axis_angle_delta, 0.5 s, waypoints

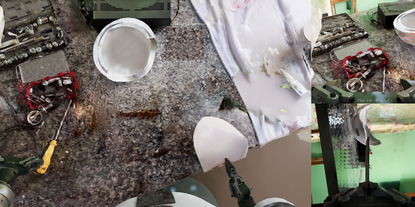R 171 -231 49, 96 28 -2, 5 -11 99, 3. L 295 343 165, 77 -22 -60, -27 -96 0, 102. Camera 95 -2 1256, 23 -3 -97, -12 -99 0

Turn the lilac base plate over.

right position: -1.3 -0.3 -3.7; rotation: -0.88 -0.48 0.04 6.0; gripper: 0.0
